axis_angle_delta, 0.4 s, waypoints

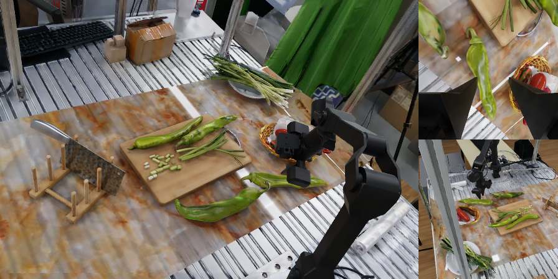R 305 -228 91, 30 -2 -95, 76 -60 25, 57. Camera -28 479 804, 48 -53 -69, -55 -80 23

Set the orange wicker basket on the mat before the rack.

position: 5.4 -3.4 0.3; rotation: -0.18 0.08 -0.98 28.9; gripper: 4.1
